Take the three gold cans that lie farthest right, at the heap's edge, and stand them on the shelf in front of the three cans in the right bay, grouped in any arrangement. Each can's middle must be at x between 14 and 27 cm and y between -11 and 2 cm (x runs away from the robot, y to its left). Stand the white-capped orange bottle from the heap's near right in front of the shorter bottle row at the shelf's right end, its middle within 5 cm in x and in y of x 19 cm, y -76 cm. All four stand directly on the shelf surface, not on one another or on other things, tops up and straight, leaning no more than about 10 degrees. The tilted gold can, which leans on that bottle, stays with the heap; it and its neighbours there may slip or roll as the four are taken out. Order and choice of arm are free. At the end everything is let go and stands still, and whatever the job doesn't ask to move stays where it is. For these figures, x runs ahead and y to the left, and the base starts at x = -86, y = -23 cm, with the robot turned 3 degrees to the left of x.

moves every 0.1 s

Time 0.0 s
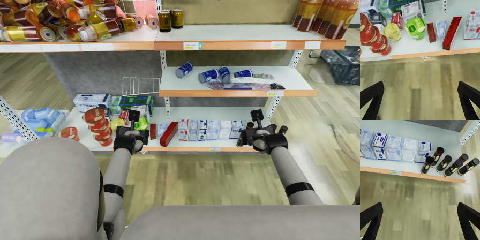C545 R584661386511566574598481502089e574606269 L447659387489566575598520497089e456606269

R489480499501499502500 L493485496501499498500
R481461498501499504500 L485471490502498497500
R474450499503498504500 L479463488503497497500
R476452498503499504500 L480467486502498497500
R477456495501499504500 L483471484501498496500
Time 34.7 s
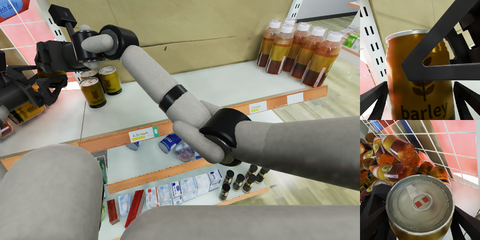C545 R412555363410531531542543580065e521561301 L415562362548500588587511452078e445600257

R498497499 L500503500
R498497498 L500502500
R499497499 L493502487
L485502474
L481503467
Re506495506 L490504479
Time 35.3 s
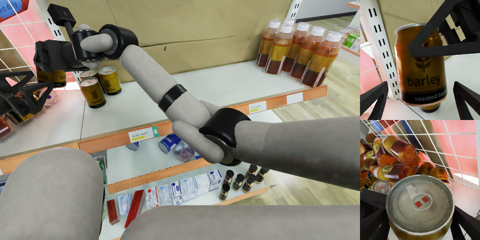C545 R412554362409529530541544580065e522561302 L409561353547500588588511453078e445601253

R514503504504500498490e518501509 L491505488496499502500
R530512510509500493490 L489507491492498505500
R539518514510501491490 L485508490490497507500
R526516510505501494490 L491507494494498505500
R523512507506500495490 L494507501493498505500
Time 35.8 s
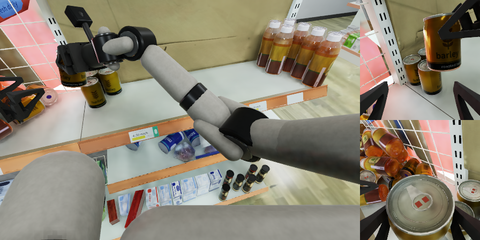C545 R424557366412533535544530584065e532564305 L405564349544511589588513454078e441599249

R527509505509498494490 L493509505491497507500
R536514511510499493490 L492507507489496509500
R525514509505500495490 L496505506493498505500
R520522510504501495490 L495506506493497505500
R518525509506500495490 L493509507491496507500
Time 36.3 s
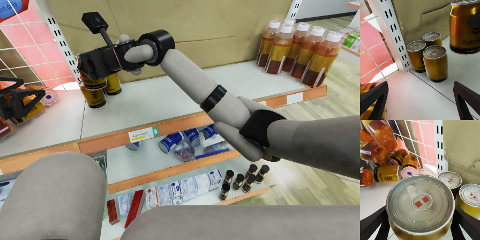C545 R435563369414536538545515588065e542566306 L402567351538528588589515456078e435595248

R522530512507500495490 L492508507490496509500
R518536514505500496490 L492508508489496509500
R510538512503500497490 L491509508488496509500
R504536509502500498490e503510495 L492507507489496509500
R503535507e501511495 L490508509488495511500
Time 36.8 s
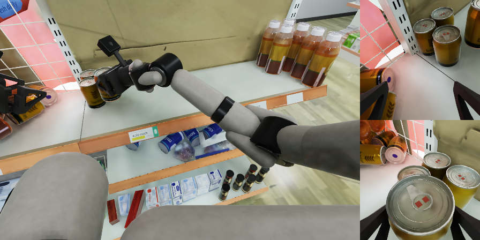C545 R440578374416537540545504589065e548570305 L398571355527550582589520459078e426587248

R502534507 L489510511486495512500
R502527505 L489509511485495513500
R501520500 L486507511485494513500
R501508500499500500517 L485508510485494513500
R502505501499500500517 L484508510485493513500
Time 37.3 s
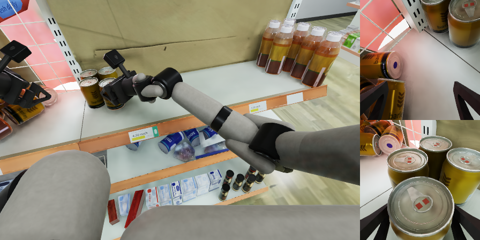C545 R439586375416537540545505589073e549572304 L395577360509574567587526459078e416573252

R502505501499500500514 L483506508485493514500
R504507501 L482504506485494514500
R516500496 L480502503485494514500
R527493491 L479503501486494514500
R533490489 L478500499486494514500
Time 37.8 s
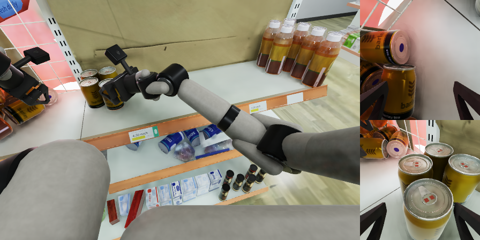C545 R444581371415536539543505590080e553573303 L389584362487589543584533458078e410554260

R534491490 L477500498486493514500
R524497496 L482492499493495510500
R520495494501501499500 L483487501496496509500
R521491490502500500500 L482495499493496510500
R520486489 L485499498492496508500
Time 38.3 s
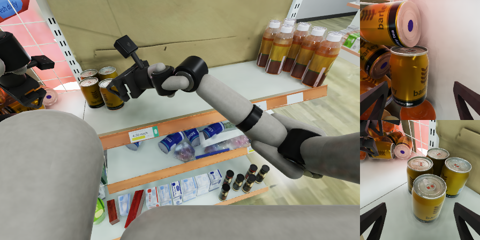C545 R453572365414533539542502591080e563575302 L381586360469592524581539456078e410540266

R514497497 L492494502497497504500
R511500498500501499500 L496490504
R511498496501500500500 L497496501
R512495495 L497501498
R510498497500500500500 L497503498
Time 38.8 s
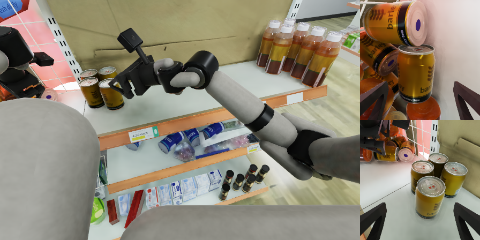C545 R456567362413532538541500591080e567575301 L380583362466591524581541457078e411538269

R509500499 L497503498
R508501499 L497501499
R508500499500500500500
R507500499
R508501500
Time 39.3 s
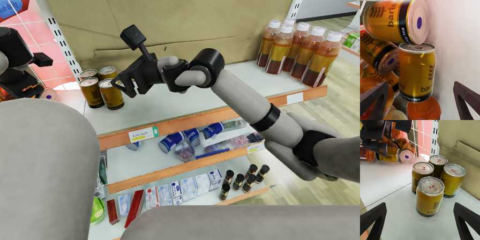C545 R459564360413530538540499592080e569575301 L380583361466591523581541458078e411538269

R506500499
R505504501
R504506503
R504506503
R504506503
R504507503
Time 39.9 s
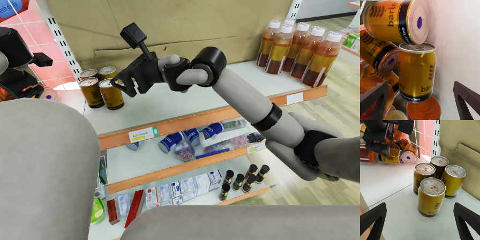C545 R459564359412530538539500592080e570575301 L380583361466591523581541458078e411538269

R504505503
R502504502
R501503501
R500502500
R500502500
R500502500
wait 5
L494510500494498502500
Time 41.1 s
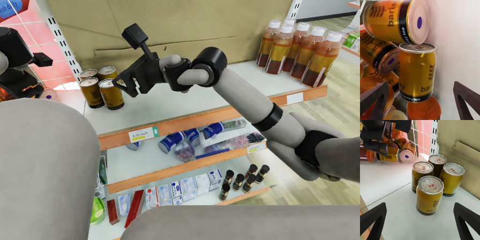C545 R460564360413531538540500592080e570575301 L379584361465591521581541458078e411538270

L487519501488496504500
L488519506487496503500
L490512511488497504500
L491512510492498503500
L495517508496500500500
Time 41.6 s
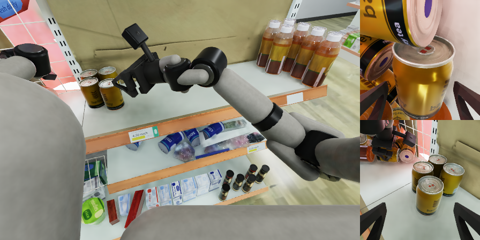C545 R460564360413531538540500592080e570575301 L371595361458591498582537456078e419540283

L495518504
L494515501
L497508501500501501473
L498504500500501501473
L499502501500501500485
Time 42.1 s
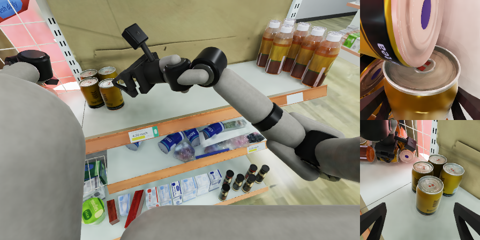C545 R460564360413531538540500592080e570575301 L370599362459591497582536456065e420543284

L499502500500501500487
L499502500500501500487
L499502501500501500487
L510496493502501498490
L521488486505501496490
L525483481507501495490e480479467
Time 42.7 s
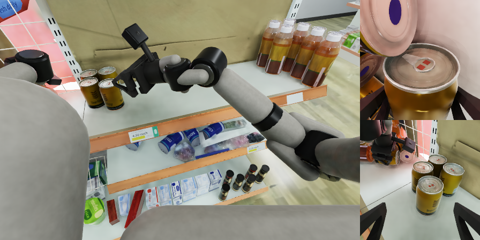C545 R460564360413531538540500592080e570575301 L377598359464593502583533455065e416542278

L521480480507500496490e482478468
L508482487505499499490
L511484495508501496490
L522486497512501491490
L528487497513503490490
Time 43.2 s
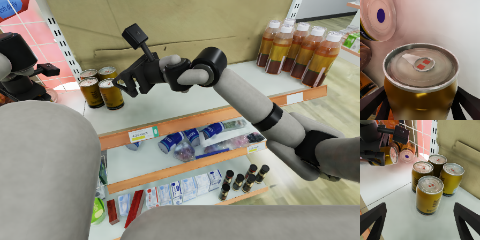C545 R460564360413531538540500592080e570575301 L388589356477595520587529459065e410538266

L523492497512502490490
L524498496511502490490
L529504496510503489490
L531506497511504488490
L530501499513503486490
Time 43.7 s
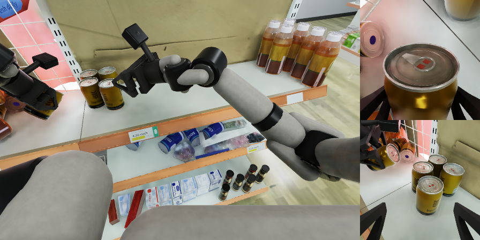C545 R460564360413531538540500592080e570575301 L400585356496591542590522461065e409552256

L527495502514503487490
L526494503515503487490e509535486
L525496503515504487490
L521497503515503488490
L520498503515503487490
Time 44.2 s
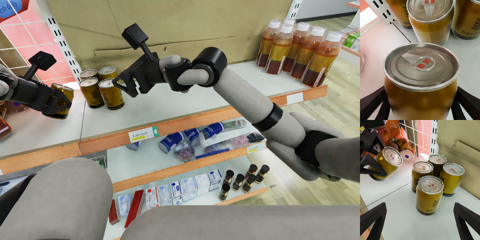C545 R460564360413531538540500592080e570575301 L412584356518577562592510461065e414570249

L519497503516503487490
L518497502516503488490
L518499501516503488490
L519498502516503487490
L518497502516503487490
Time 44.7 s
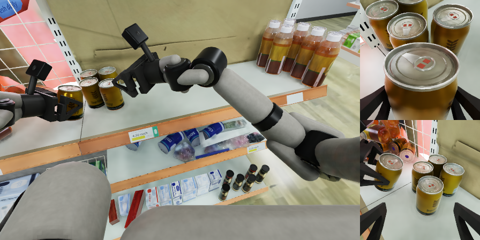C545 R460564360413531538540500592080e570575301 L420584357536553577591500458065e425587243

L512496502510502493490
L511497501509502494490
L513494502511502493490e511511493
L514496501510502492490e512511492
L508498501505501496490
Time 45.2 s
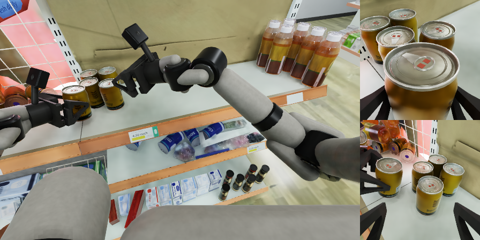C545 R460564360413531538540500592080e570575301 L425585356543537583590495456065e432594239

L507496502506501496490
L509493502508502495490
L510496501509502494490
L510497501508502494490
L507497501506501495490
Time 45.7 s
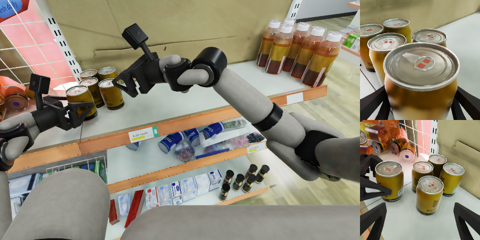C545 R460564360413531538540500592080e570575301 L428585357547525585588493454065e437598237

L504495501504501498490
L502495501e497499499
L502494501
L501495501
L500495501
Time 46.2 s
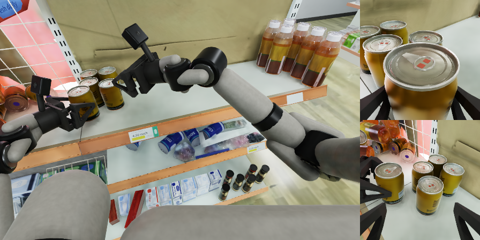C545 R460564360413531538540500592080e570575301 L429585357548522585588492453065e438598237

L500495501
L501496501
L501498501
hold
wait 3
L503507505500500499490
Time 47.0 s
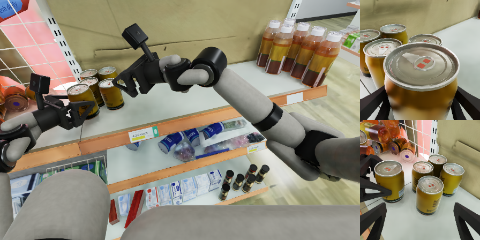C545 R460564360413531538540500592080e570575301 L429583357548521585588493452065e437598237

L507514510
L508518510499500498490
L504517508
L500513504
L500512501
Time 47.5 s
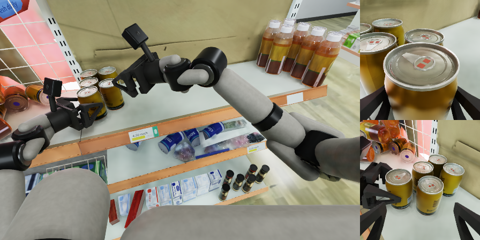C545 R460564360413531538540500592080e570575301 L433589361549520585587491452065e438598238

L499509499500499500518
L499508499499499500518
L499506499499499500514
L499507499
L500508499
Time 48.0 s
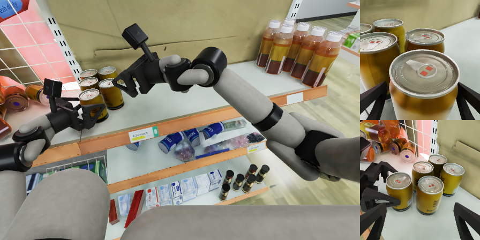C545 R460564360413531538540500592080e570575301 L432589361549519585587492452081e438599238

L500508499
L499507499
L493499487
L487491475
L490492477
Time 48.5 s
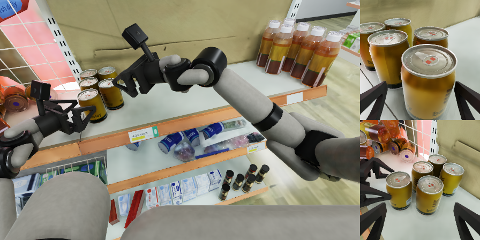C545 R460564360413531538540500592080e570575301 L427587356545520587589493455081e439599235

L493493480498500498500
L487489477497497497500e500497487
L486489481499497498500
L490497496496493497500
L486498506493487495500
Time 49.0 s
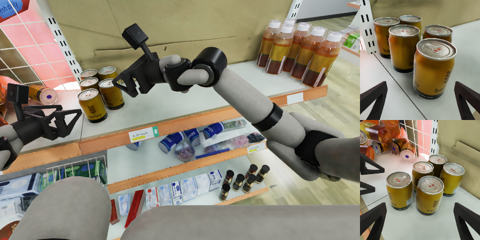C545 R460564360413531538540500592080e570575300 L419584349538524589593486465081e440598232

L483492510494484496500
L483490511496484496500
L483493511495484495500
L484494511495484494500
L485492512495484495500
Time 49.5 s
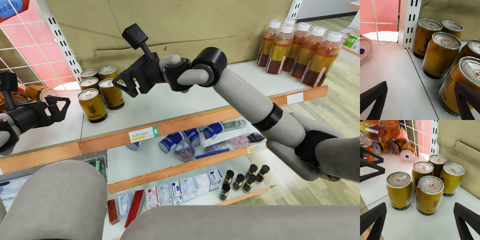C545 R460564360413531538540500592080e570575301 L408582354510533594597477497081e441600245

L485492512495484495500e503500533
L484492512495484495500e503498535
L482494512495484495500
L482496512495484494500
L482494512495484494500
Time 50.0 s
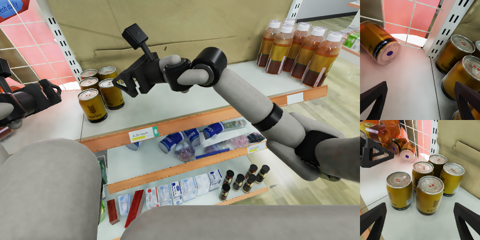C545 R460564360413531538540500592080e570575301 L400579359488541590592472525081e445599262

L481495511494483495500
L483495512494484495500
L483498513495484494500
L483500513495483494500
L485508515494484494500e524480541
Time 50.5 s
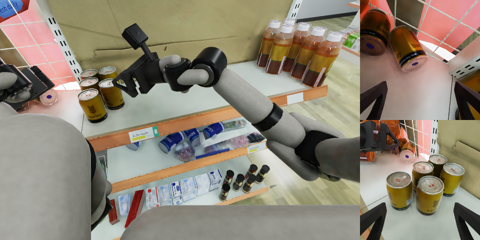C545 R460564360413531538540500592080e570575301 L389577364464553577576469557081e453592283

L488512516495486495500e524481535
L496510515498492496500
L498509512499495498500
L495511507498494498500
L496512507497495498500e513491513
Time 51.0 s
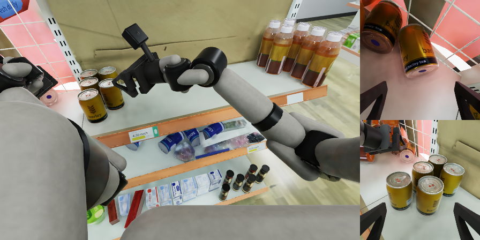C545 R460564360413531538540500592080e570575301 L384584369454561565563470572081e460585294

L497508507498496498500e513490513
L499504508501497499500
L498507506500497499500
L498509504499497499500
L497510503499497498500e511491510
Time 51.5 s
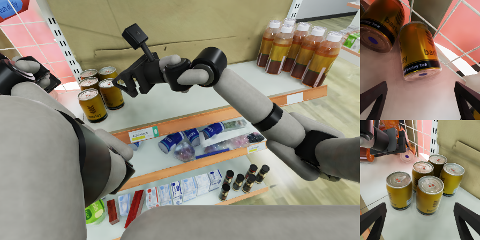C545 R460564360413531538540500592080e570575301 L383586372452563562559470575081e464582298

L497505503499497499500e512489511
L502501505
L503500504
hold
L500502501
L500502501
L500502501
L500502500
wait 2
L495511510498495499505
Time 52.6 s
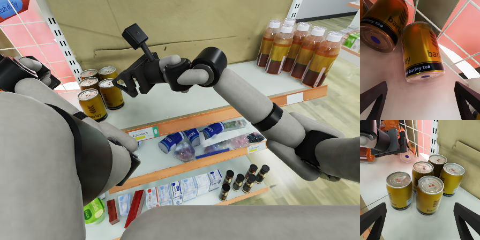C545 R460564360413531538540500592080e570575301 L381588373450564559555471578082e467577301

L490522519496490498505
L495517516498493498500
L494511514499495499500e502475513
L486515514498493499500e496469514
L492515519
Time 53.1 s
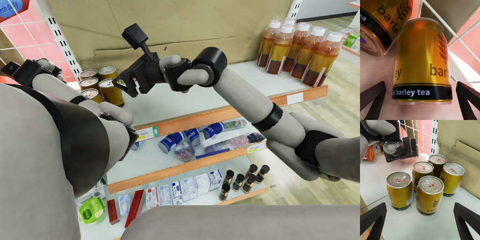C545 R460564360413531538540500592080e570575301 L377598381446568549544473586085e467566307

L491509513
L487502501501499501466
L493499499501499500466e498494502
L498498500501500500479e502495502
L497496501501500501486
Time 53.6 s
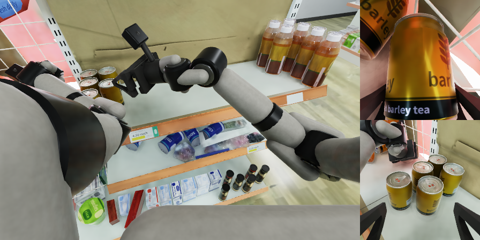C545 R460564360413531538540500592080e570575301 L376601383446569548544474586065e464563308

L498497501501500500486
L497496501502500501486
L506486495504504502490
L515477490505508503490
L520471487506509505490
L523475489506511504490e525524492
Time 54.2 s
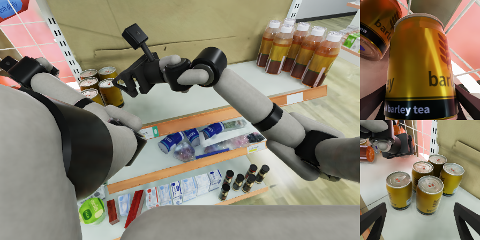C545 R460564360413531538540500592080e570575301 L380591379448562559554470579065e471571306

L515491491503507502490e515514495
L513493493504508503490
L514488492507513505490
L513487489509515506490
L508493487508514507490
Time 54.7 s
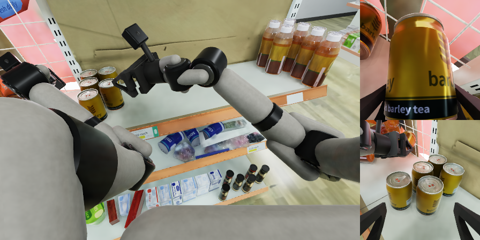C545 R460564360413531538540500592080e570575301 L388585376457552574570467564065e474582300

L509494488507515506490
L511490491508516506490
L511487491509515507490
L511487491509515508490
L511488492509516508490
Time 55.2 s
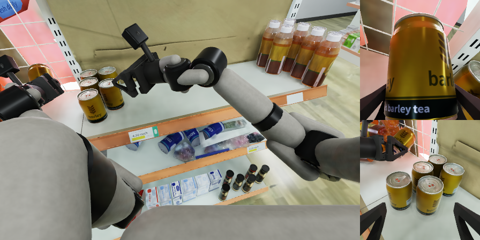C545 R460564360413531538540500592080e570575301 L394581372475536590587467537065e468595286

L511487491509516507490
R490497499494501504500 L510487490509515507490
R480493499488501508500 L511487491509515508490
R474489499485502510500 L512487491509515508490
R474488499484502510500 L512487491509515507490
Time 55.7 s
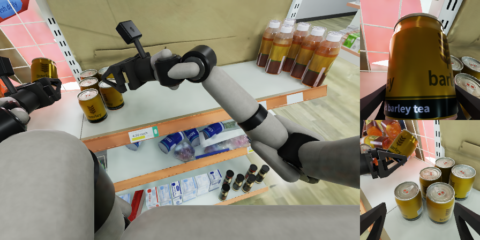C545 R453562360411529535541519589080e560578301 L400575368501517598597475504065e463601274

R474488499484502511505 L512487491509516507490
R475489499484502511505e457512492 L513487491509516507490
R475490499484502510505e455511490 L512490491508515507490
R474489499484502510500 L511492491508515506490
R476488500486502509500 L510491492508514505490
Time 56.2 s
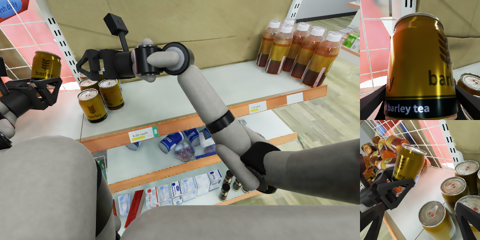C545 R440557359407522531538549579085e541581297 L407568363527503596596489474065e459603268

R481490500488502508500 L508492493507512505490
R485492500490502507500e473502491 L508493494505510504490
R492496502494502504500e481503492 L504496496503506502490
R494498502495501503500 L502497496503505502490
R494499502494501503500 L503496496503505502490
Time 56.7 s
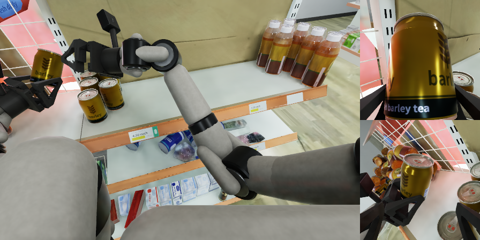C545 R434554359406518529534561572085e532581295 L410566362539498592592495461065e456602266

R493498502494502503500 L503496496503505502490
R493497501495502503500 L503496497503505502490
R493497501496501503500 L503497497503504502490
R493498501495501503500 L503496496503504502490
R494498501496501503500 L503496496502504501490
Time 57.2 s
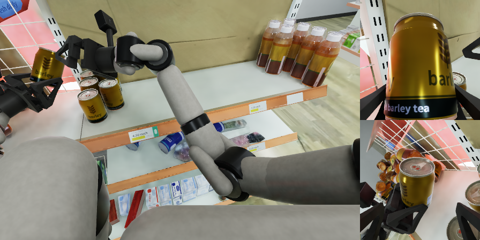C545 R431553359406517529533568565085e527580294 L412564360546496589589501454065e455602266

R497498501498501502500 L500498498e492500494
L499498499e493501494
hold
hold
hold
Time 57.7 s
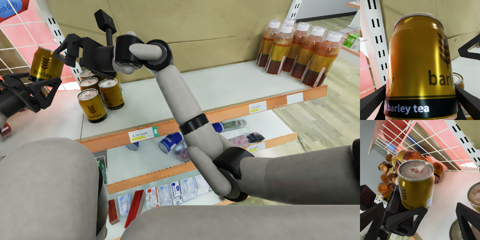C545 R430552359406516529532570564085e526579294 L412564360548495588588501452065e453602264

hold
hold
hold
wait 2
R487500502499500500500
R473500504498499499500
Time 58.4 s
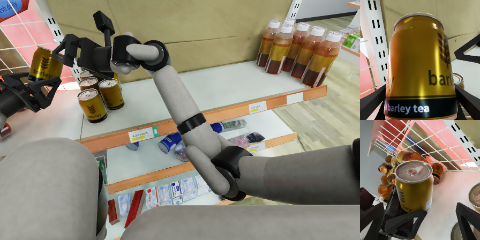C545 R427554360406517530533572562085e525578294 L412563360548495588588501452065e453602264

R469499504
R471494504500498501500
R475498506
R477501507e499477513
R481500505e502478513 Le495501494
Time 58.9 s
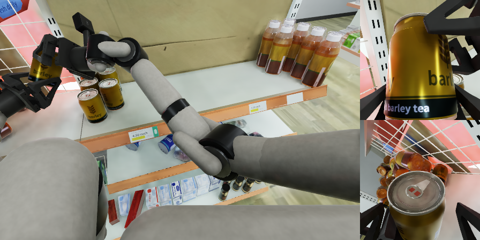C545 R413554363406518528532573561085e521567298 L412563360548495588588501452065e453602264

R484499504 Le495501493
R492501502502500500465 L500503500
R498500501501500500465
R500498500501500500478
R500499500501500500486
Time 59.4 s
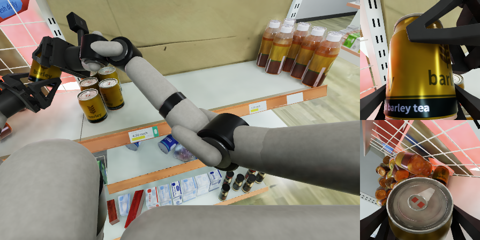C545 R410555364406518528532572562066e520563300 L412564360548495588588501452065e451602263

R500499500501500500486
R500499500501500500486
L500501500501500500515
L500501500500500500515
L500501499500500500512
R500498500 L500503500
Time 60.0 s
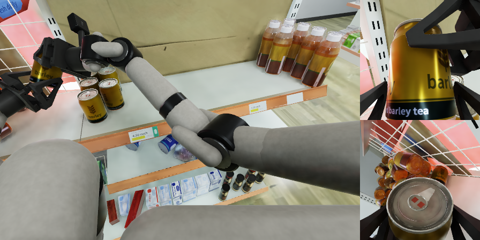C545 R411555364406518529533572562066e521563300 L412563360548494588588502452078e451602262

R500498500 L500503500
R499498499 L500503500
R499498499 L500502500
L492503487
L486503473
Re508494507 L483504466
Re510492508 L491505480
R512505499505501496490 L489506481496501502500e486498480
